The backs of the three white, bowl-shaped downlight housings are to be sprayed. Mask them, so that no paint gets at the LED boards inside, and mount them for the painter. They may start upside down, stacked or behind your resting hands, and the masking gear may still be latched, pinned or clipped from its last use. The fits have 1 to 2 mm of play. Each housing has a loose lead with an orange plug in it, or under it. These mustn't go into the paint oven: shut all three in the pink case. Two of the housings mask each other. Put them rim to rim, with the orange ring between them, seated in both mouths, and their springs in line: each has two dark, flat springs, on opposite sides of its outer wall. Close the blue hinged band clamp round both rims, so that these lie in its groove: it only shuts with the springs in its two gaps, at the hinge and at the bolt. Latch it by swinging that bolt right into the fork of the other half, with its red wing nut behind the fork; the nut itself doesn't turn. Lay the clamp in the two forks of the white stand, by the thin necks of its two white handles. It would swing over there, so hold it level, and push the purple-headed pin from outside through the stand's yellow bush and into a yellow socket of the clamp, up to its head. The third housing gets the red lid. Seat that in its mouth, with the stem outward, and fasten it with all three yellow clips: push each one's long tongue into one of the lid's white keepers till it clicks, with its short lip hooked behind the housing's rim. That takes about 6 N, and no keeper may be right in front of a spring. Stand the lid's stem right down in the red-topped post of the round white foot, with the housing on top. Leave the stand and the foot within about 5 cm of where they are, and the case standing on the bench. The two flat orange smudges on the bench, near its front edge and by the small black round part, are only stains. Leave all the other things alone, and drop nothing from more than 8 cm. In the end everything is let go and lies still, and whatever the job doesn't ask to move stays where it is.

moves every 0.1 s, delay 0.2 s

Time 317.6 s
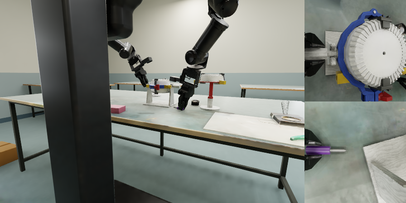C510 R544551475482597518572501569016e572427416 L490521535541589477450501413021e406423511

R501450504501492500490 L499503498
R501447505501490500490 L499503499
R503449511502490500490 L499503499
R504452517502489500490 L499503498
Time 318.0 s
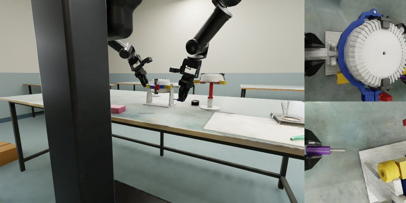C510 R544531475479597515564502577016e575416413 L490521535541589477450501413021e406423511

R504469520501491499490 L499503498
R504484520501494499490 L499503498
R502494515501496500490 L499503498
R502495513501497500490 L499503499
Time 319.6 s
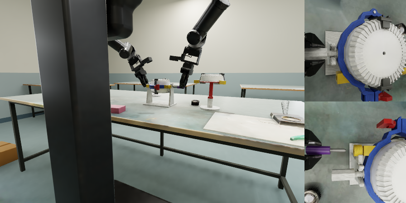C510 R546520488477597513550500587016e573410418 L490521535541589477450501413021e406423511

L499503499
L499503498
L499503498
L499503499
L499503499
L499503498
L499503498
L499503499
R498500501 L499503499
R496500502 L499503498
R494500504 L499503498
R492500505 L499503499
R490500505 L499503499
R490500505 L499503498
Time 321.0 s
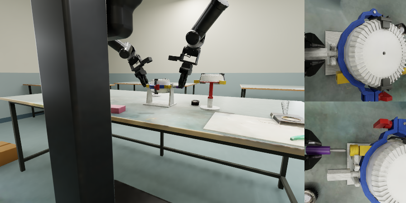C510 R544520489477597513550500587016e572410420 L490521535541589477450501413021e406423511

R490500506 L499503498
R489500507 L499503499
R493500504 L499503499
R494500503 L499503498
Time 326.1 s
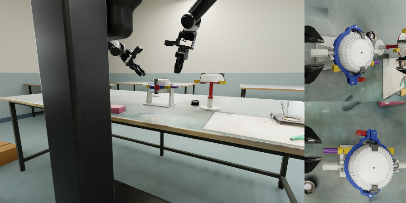C510 R539497492477596513550500587024e572397418 L484501538562571465450502414039e391421510

L497499501
L497501501
L497502500
L498502500
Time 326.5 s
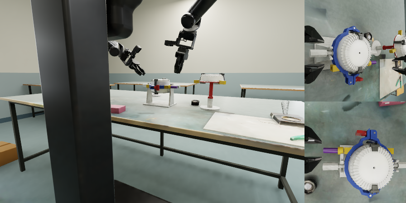C510 R539497492477596513550500587024e572397418 L484499539564568465450502413039e390422509

L498502500
L498502500
L498502500
L498502500
L498502500
L499502500
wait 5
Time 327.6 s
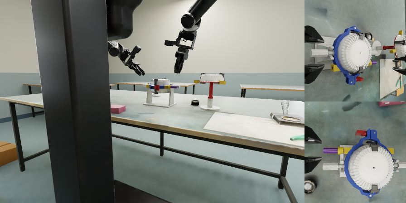C510 R539497492477596513550500587024e572397418 L483500539564568465451502413039e389422509

hold
hold
hold
hold
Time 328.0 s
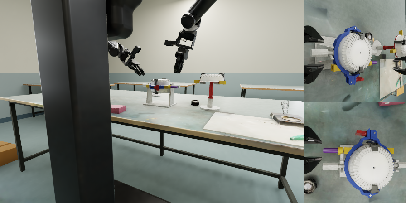C510 R539497492477596513550500587024e572397418 L483500539564568465451501413039e389422509

hold
hold
hold
hold
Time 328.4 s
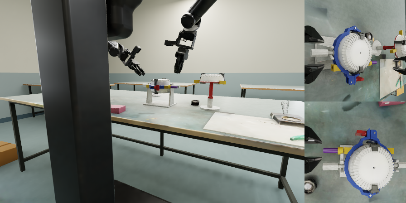C510 R539497492477596513550500587024e572397418 L483500539564568465451501413039e390422509

hold
hold
hold
hold
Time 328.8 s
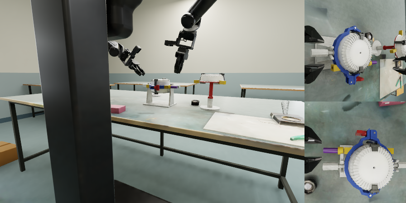C510 R539497492477596513550500587024e572397418 L483500539564568465451501413039e390422509

done
